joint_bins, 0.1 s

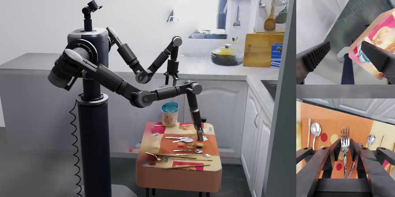R joints -36 100 58 -42 17 80 16, 645 -59 66, 24 7 -97, 23 -97 -1, 23. L joints -130 -106 88 -102 23 146 -31, 446 412 221, -9 1 -100, 65 -75 -7, 74. Camera 521 -1772 926, -10 93 -34, 99 11 0

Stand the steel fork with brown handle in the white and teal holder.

128 128 128 127 128 128 128 0 128 128 128 128 128 128 128 251
